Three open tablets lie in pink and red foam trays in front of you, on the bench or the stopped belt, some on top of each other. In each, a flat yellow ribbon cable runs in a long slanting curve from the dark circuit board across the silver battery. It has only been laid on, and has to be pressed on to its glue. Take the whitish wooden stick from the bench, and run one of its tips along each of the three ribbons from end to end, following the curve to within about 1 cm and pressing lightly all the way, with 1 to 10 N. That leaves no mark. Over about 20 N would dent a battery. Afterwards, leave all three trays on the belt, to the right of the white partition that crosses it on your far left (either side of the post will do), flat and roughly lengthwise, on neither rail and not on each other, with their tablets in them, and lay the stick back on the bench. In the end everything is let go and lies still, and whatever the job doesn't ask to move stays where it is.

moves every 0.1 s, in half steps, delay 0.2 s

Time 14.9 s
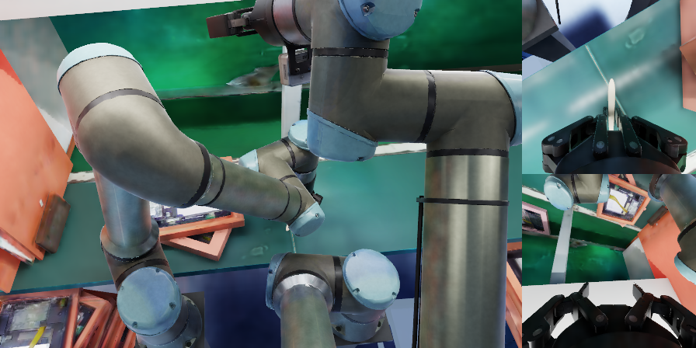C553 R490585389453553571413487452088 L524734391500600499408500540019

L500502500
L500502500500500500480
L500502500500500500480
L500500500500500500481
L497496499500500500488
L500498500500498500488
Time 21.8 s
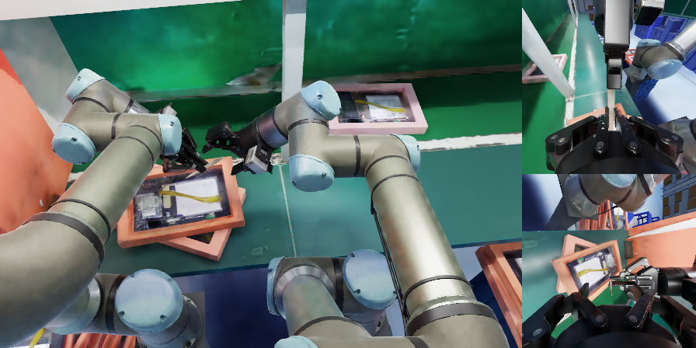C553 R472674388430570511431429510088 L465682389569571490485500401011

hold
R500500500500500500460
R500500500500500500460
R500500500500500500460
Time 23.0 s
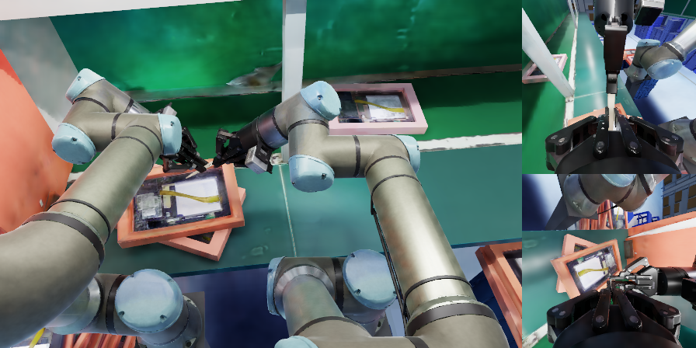C553 R472674388430570511431429510003 L465682389569571490485500401011

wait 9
L500500500500500500540
L500500500500500500540
L480482502500500500540
L461464503500500500540
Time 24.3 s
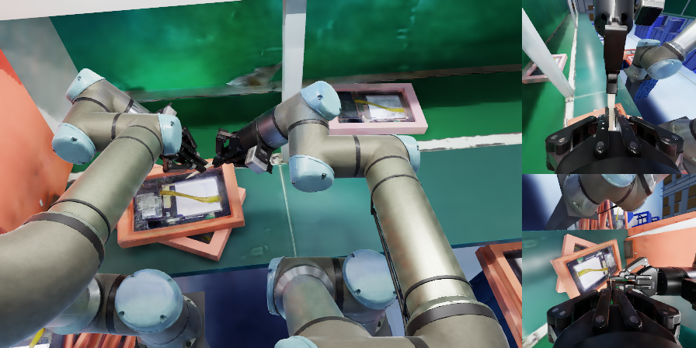C553 R472674388430570511431429510003 L465682389569571490485500401016

L434442500501492511540
L421436493502486524540
L414432488502480533531
L411432487502480533519
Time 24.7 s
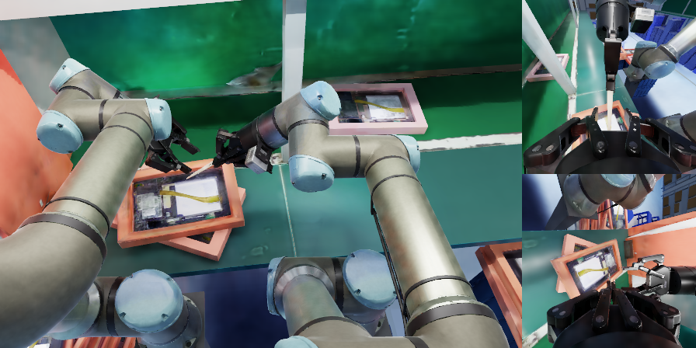C553 R472674388430570511431429510003 L457675389567574491487500401062

L411432487501480531507
L411430487501480531500
L445458491502488520500
L477482495502494508500
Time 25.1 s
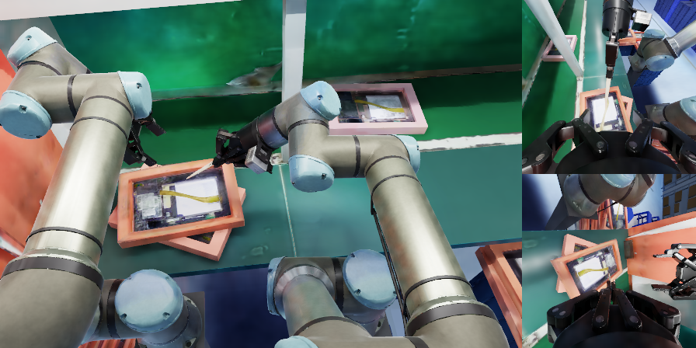C553 R472674388430570511431429510003 L439661387548588500502499400087

hold
hold
hold
hold
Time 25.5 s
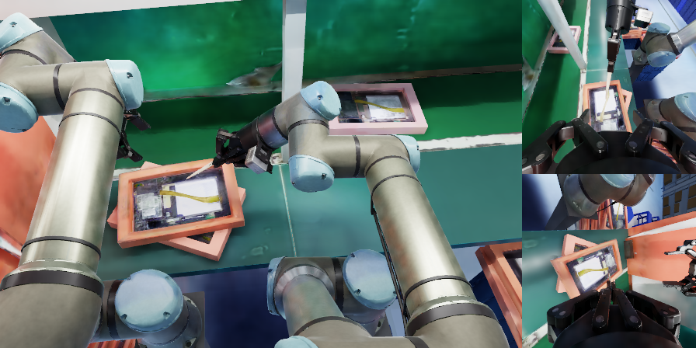C553 R472674388430570511431429510003 L436659386545589502504500400087

R498502501
R491510509
R478518519499498498498
R464530526
R453536526
R444544526
R434550521
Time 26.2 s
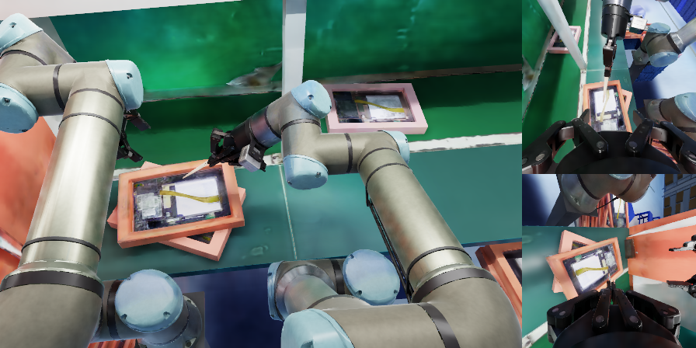C553 R467678392430571510430429510003 L436659386545589502504500400087

R429554516
R428554506500498500498
R433552498
R442546493499498503498
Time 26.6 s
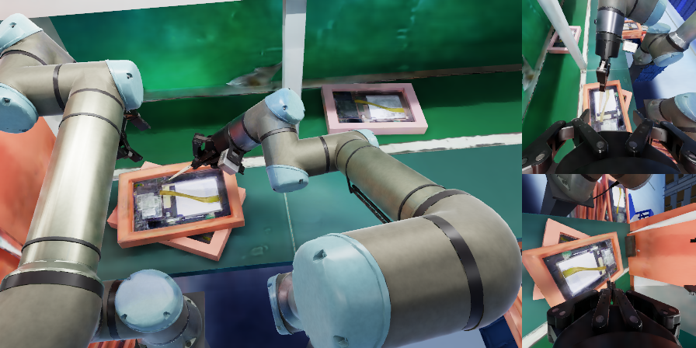C553 R455686396430571510430429510003 L436659386545589502504500400087

R455536493
R471522493
R486510496
R497502499
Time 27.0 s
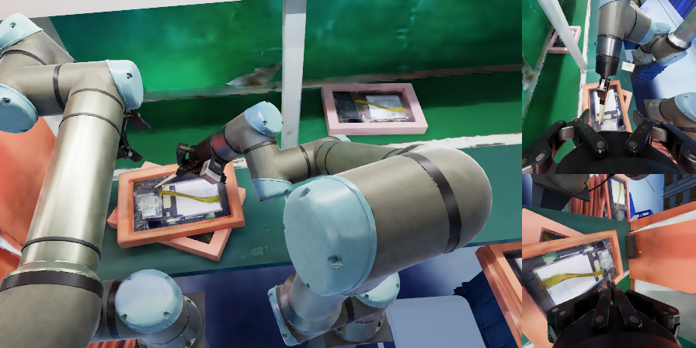C553 R445695394429570510431428509003 L436659386545589502504500400087

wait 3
R505512502
R510522501498498501498
R509522500
R515514499
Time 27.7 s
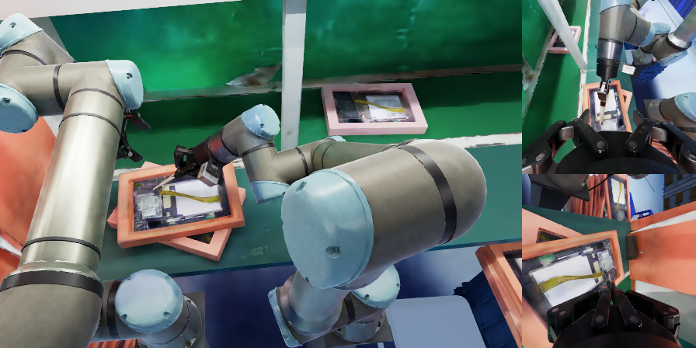C553 R445697394429570509431428509003 L436659386545589502504500400087

R523514496
R532516496
R532516496
R525512495
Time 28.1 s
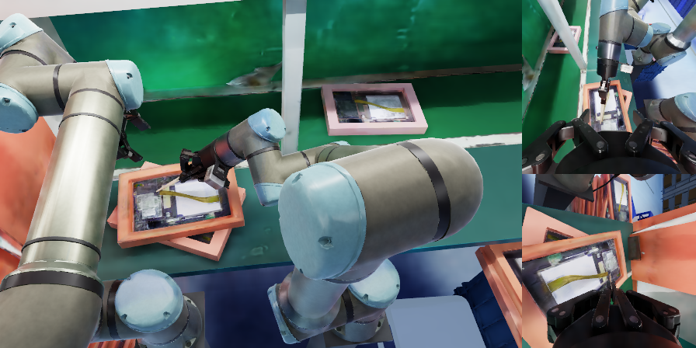C553 R449699394429569508431428509004 L436659386545589502504500400087

R525508495
R527504494500502500496
R523504496
R524504494500504500496
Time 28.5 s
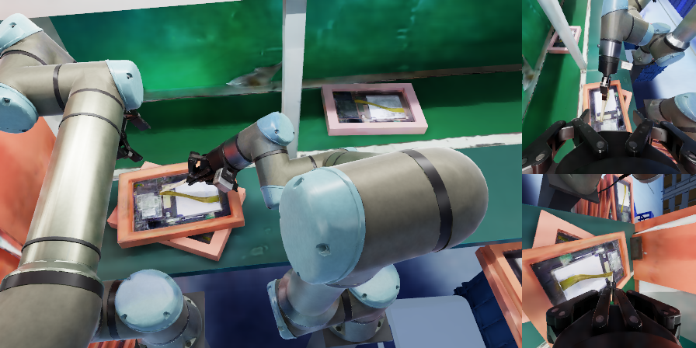C553 R453700393428569509431428509005 L436659386545589502504500400087

R526502493499506498496
R523502492
R521502493500506500496
R525504491500506500496
